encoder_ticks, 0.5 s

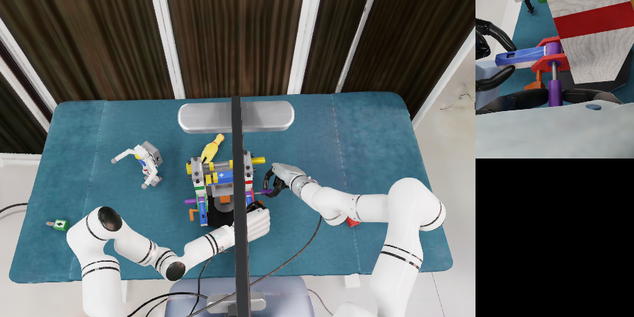R joints 68 -63 16 -101 14 30 -39, 440 -108 160, -22 70 -68, 97 6 -25, 14, tips -8 101 114, -25 114 146, -24 69 86, -40 74 74, -55 78 62. L joints -76 -90 -5 -104 54 53 103, 379 -58 160, 71 2 -70, 3 -100 0, 19, tips -13 97 116, 3 117 149, 10 72 83, 28 75 80, 45 79 71. Camera -43 0 1238, 49 -2 -87, -6 -100 -1
2825,1333,2229,900,2212,2384,1607,14,-8,101,114,-25,114,146,-24,69,86,-40,74,74,-55,78,62,1187,1024,1996,868,2662,2649,3223,19,-13,97,116,3,117,149,10,72,83,28,75,80,45,79,71

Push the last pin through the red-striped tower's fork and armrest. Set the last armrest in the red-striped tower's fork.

2832,1331,2229,895,2217,2394,1608,0,-8,101,115,-25,113,146,-24,69,86,-40,74,74,-55,78,62,1188,1031,1992,872,2670,2636,3204,0,-13,97,117,3,116,149,10,72,83,28,75,80,45,79,71
